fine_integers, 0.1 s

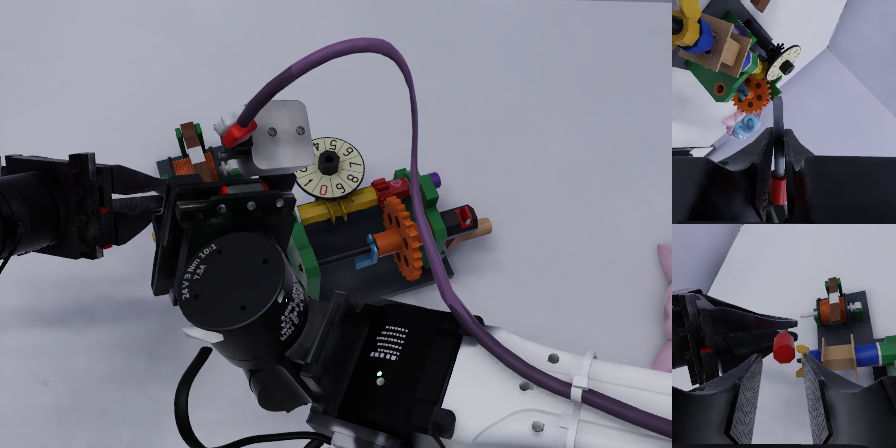R 261 101 234, 87 43 -26, 33 -87 -36, 32. L 301 133 201, 59 -50 -64, 74 2 67, 7. Camera 3 12 706, 47 -5 -88, -1 -100 5
26094,10136,23431,-21556,-842,-15138,3218,30057,13283,20125,17420,14555,1848,717

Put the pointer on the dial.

27266,10295,23655,-21477,-645,-15210,3166,30052,13270,20145,17420,14547,1841,0
